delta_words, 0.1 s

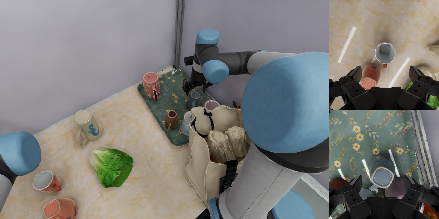R 148 639 568, 0 100 0, 96 0 29, 75. L -437 540 170, 0 100 0, 39 0 92, 85. Camera 757, 0 81 59, 100 0 0

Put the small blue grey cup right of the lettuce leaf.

R down 12 near 1 tipaway 0 L right 0 tipaway 0 open 1
